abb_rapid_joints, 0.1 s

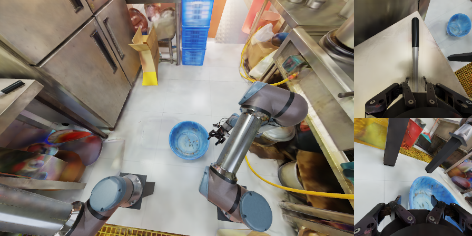R joints 64 -26 101 -114 -75 -24, 405 -250 197, -55 56 -63, 30 83 47, 88. L joints 147 -58 43 -76 -90 -92, 270 948 817, 0 0 -100, -50 -87 0, 44. Camera 57 -10 1208, 49 8 -87, 10 -99 -4
T_ROB_R: MoveAbsJ [64.4,-26.3,101.1,-114.5,-74.7,-24.1], vmax, fine, tool0;
T_ROB_R: g_MoveTo 87.6;
T_ROB_L: MoveAbsJ [147.5,-57.6,43.1,-75.6,-90.4,-91.8], vmax, fine, tool0;
T_ROB_L: g_MoveTo 43.6;

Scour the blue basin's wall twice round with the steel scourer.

T_ROB_L: MoveAbsJ [147.4,-55.7,34.7,-69.2,-90.4,-91.9], vmax, fine, tool0;
T_ROB_L: g_MoveTo 51.6;
